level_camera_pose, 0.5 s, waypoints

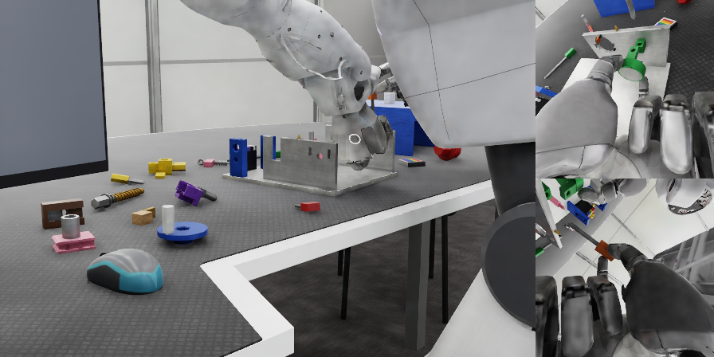R 207 81 1284, -85 44 -29, 30 -5 -95, 10, tips -47 -88 192, -46 -105 193, -28 -79 94, -8 -80 88, 11 -86 81. L 179 180 1237, 36 17 92, 41 85 -32, 37, tips -51 76 191, -51 126 193, -26 85 90, -5 87 85, 13 92 75. Camera 251, 0 20 98, 100 0 0
R552520571415544471530495405010t500500500i500500500m500500500r500500500l500500500 L545545559536517592541585468037t500500500i500500500m500500500r500500500l500500500

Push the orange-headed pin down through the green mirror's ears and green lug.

R552522570414541471530494405000 L545545559536517592541585468024t500499500
